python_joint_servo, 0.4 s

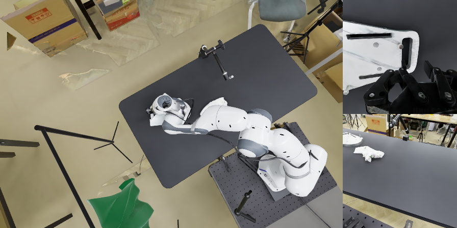R joints 29 57 13 -71 -13 141 64, 643 499 82, 17 16 -97, 34 91 22, 41. Camera 329 530 1300, 20 -10 -97, -45 -89 0
arm.servo_j([0.499, 0.997, 0.220, -1.237, -0.222, 2.465, 1.109])
arm.gripper.move(0.041)

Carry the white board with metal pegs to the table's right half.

arm.servo_j([0.522, 1.052, 0.200, -1.138, -0.235, 2.423, 1.125])
arm.gripper.move(0.042)
